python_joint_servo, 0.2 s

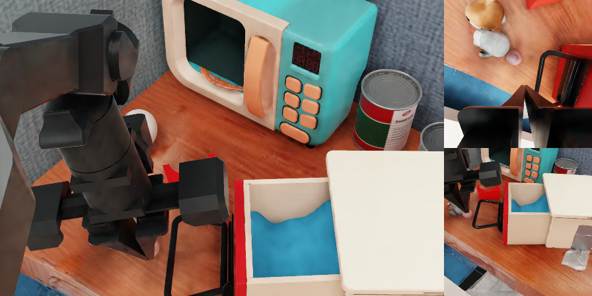R joints 38 84 49 -56 12 -5, 199 108 53, 11 -17 -98, 67 -71 20, 1. Camera -25 -185 591, 51 45 -73, 66 -75 0
arm.servo_j([0.659, 1.467, 0.859, -0.981, 0.209, -0.088])
arm.gripper.move(0.001)

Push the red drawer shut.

arm.servo_j([0.638, 1.492, 0.830, -0.925, 0.210, -0.112])
arm.gripper.move(0.000)
